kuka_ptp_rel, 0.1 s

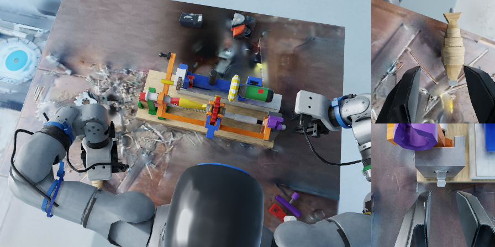R joints -64 -70 54 14 34 14 77, 291 -164 93, -2 56 -83, 100 -4 -4, 26. L joints -58 99 -76 -4 -8 -63 -86, 110 262 49, -45 -1 -89, -30 94 15, 43. Camera -1 41 859, 31 6 -95, 19 -98 0

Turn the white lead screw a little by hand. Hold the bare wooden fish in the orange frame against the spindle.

R: PTP_REL {A1 -0.27, A2 0.08, A3 0.73, A4 0.14, A5 0.35, A6 -0.16, A7 -0.24}
R: GRIP(25.1)
L: PTP_REL {A1 0.24, A2 0.21, A3 -0.07, A4 -0.10, A5 0.37, A6 -0.05, A7 0.22}
L: GRIP(43.9)
